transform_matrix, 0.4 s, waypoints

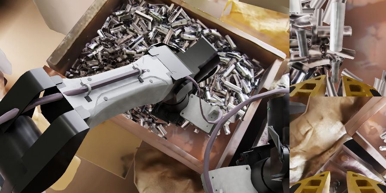R 225 -194 117, 3 2 -100, 89 46 4, 19. L 362 -40 12, 9 -18 -98, -96 24 -13, 18. Camera 108 -28 702, 36 10 -93, 27 -96 0
right matrix: -0.464 0.885 0.031 0.225 0.886 0.464 0.021 -0.194 0.005 0.037 -0.999 0.117; gripper: 0.019
left matrix: -0.261 -0.961 0.087 0.362 -0.953 0.243 -0.181 -0.040 0.153 -0.130 -0.980 0.012; gripper: 0.018

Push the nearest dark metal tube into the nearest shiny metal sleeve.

right matrix: -0.462 0.886 0.034 0.226 0.887 0.462 0.022 -0.194 0.004 0.041 -0.999 0.118
left matrix: -0.264 -0.961 0.085 0.361 -0.953 0.247 -0.173 -0.038 0.145 -0.127 -0.981 0.010; gripper: 0.017
